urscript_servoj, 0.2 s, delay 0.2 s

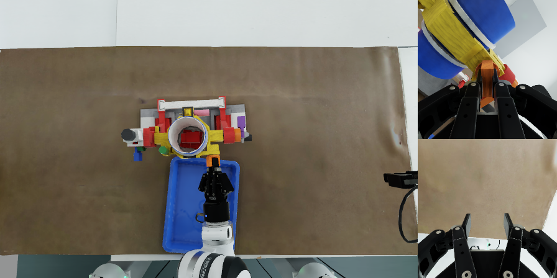R joints 0 -24 -6 -121 -2 98 -8, 429 -454 305, 0 0 -100, 9 -100 0, 54. L joints -67 9 -1 -133 110 104 164, 469 -10 194, 100 5 0, 3 -63 78, 14. Camera 459 2 858, 12 0 -99, -1 -100 0
servoj([-0.0086, -0.4143, -0.0972, -2.1178, -0.0412, 1.7068, -0.1460]) # right
rq_move(99) # right
servoj([-1.1686, 0.1500, -0.0096, -2.3211, 1.9131, 1.8139, 2.8606]) # left
rq_move(213) # left

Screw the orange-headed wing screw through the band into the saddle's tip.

rq_move(98) # right
servoj([-1.1668, 0.1508, -0.0154, -2.3222, 1.9092, 1.8089, 2.8592]) # left
rq_move(97) # left
